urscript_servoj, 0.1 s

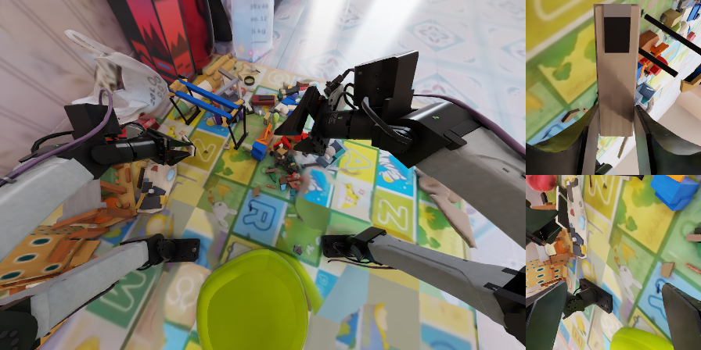R joints 25 76 66 -32 -23 51, 285 -76 240, 46 65 -61, -5 -66 -75, 87. L joints 8 74 47 -27 31 -64, 312 238 146, 57 -44 -70, 64 -30 71, 30. Camera 62 7 571, 34 -3 -94, -2 -100 2
servoj([0.4381, 1.3195, 1.1573, -0.5559, -0.4080, 0.8822]) # right
rq_move(0) # right
servoj([0.1383, 1.2932, 0.8131, -0.4641, 0.5384, -1.1102]) # left
rq_move(168) # left

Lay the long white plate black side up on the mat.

servoj([0.5765, 1.4311, 1.0295, 0.0294, -0.4104, 1.2316]) # right
servoj([0.1810, 1.2504, 0.7690, -0.2085, 0.9304, -1.0841]) # left
rq_move(255) # left
